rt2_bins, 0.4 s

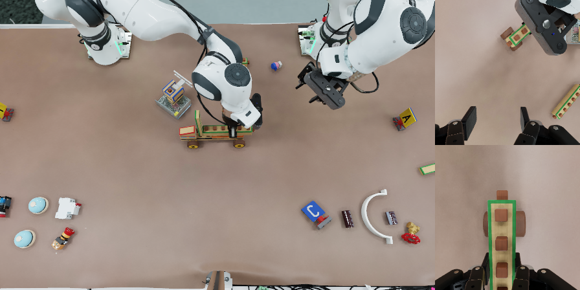R 451 69 113, 0 -1 -100, 100 3 0, 32. L 407 304 305, -15 -31 -94, -62 -71 33, 59. Camera 861 37 1038, -35 -2 -94, -1 100 -2

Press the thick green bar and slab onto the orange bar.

0 127 128 126 128 128 128 255 128 128 128 128 128 128 84
